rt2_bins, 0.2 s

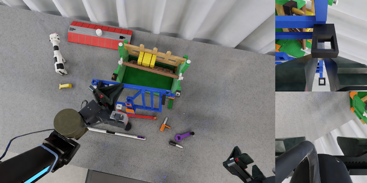R 290 -314 257, 65 -13 -75, 50 81 29, 77. L 430 57 225, 82 -54 -19, 32 15 94, 10. Camera 311 -16 768, 21 3 -98, 18 -98 1

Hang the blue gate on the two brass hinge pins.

0 128 128 128 128 128 128 22 131 114 119 141 105 112 255
